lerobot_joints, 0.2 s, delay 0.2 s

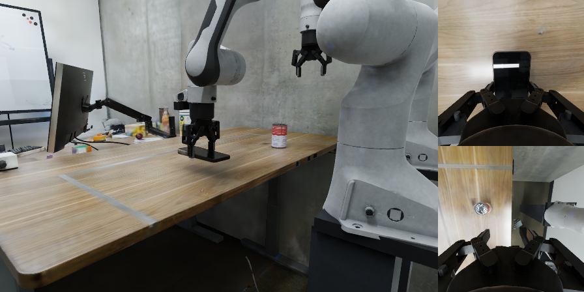R joints 0 -40 0 -154 -1 113 45, 325 -255 309, -2 -1 -100, -100 -1 2, 85. L joints -21 15 13 -143 -9 158 -42, 475 200 62, 2 0 -100, -4 -100 0, 77. Camera -109 817 256, 63 -75 -20, -77 -64 0
{"right_j1.pos": 0.0, "right_j2.pos": -40.3, "right_j3.pos": -0.2, "right_j4.pos": -154.3, "right_j5.pos": -1.1, "right_j6.pos": 112.7, "right_j7.pos": 44.6, "right_grip.pos": 100, "left_j1.pos": -20.9, "left_j2.pos": 15.2, "left_j3.pos": 13.3, "left_j4.pos": -142.6, "left_j5.pos": -9.3, "left_j6.pos": 158.4, "left_j7.pos": -42.4, "left_grip.pos": 90}

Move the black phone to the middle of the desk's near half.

{"right_j1.pos": 0.0, "right_j2.pos": -40.3, "right_j3.pos": -0.2, "right_j4.pos": -154.3, "right_j5.pos": -1.1, "right_j6.pos": 112.7, "right_j7.pos": 44.6, "right_grip.pos": 100, "left_j1.pos": -25.8, "left_j2.pos": 18.5, "left_j3.pos": 11.3, "left_j4.pos": -137.8, "left_j5.pos": -9.0, "left_j6.pos": 155.6, "left_j7.pos": -49.8, "left_grip.pos": 43}
